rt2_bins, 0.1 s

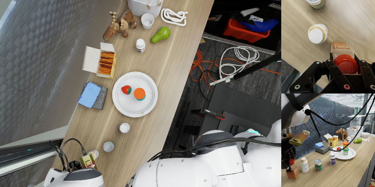R 651 376 83, -1 0 -100, -71 71 1, 45. Camera 502 80 1040, 6 -12 -99, -93 -38 -1

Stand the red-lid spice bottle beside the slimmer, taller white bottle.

0 128 128 126 128 128 128 242
